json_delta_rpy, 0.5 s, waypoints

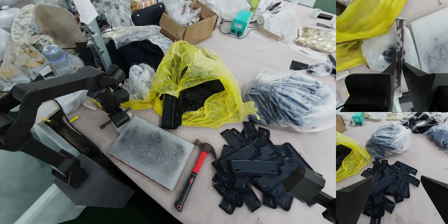R 350 -306 290, 77 1 -63, 2 -100 0, 86. L 269 345 64, 1 -1 -100, -25 -97 0, 9. Camera 106 -46 681, 43 30 -85, 57 -82 0

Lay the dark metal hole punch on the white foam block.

{"right": {"position": {"x": 0.0, "y": 0.0, "z": -0.1}}, "left": {"position": {"x": 0.7, "y": 0.2, "z": -7.3}, "rotation": {"roll": 0.3, "pitch": -0.1, "yaw": 0.0}, "grip": 0.00}}
